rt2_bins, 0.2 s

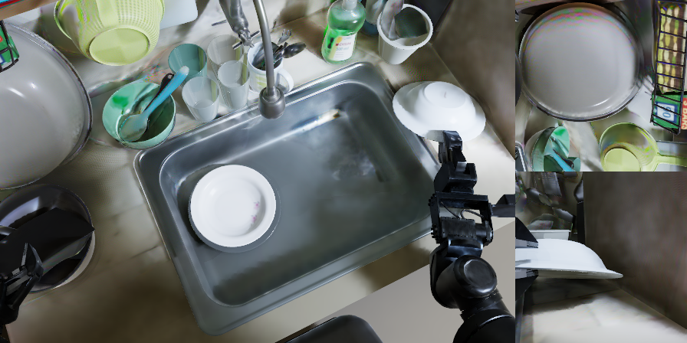R 366 -511 79, 86 -47 -18, -16 9 -98, 22. L 462 329 257, 93 -27 -27, -27 -96 2, 107. Camera 154 22 987, 32 -15 -94, -41 -91 0

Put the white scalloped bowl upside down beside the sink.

0 126 129 120 132 136 128 199 128 128 128 128 128 128 0
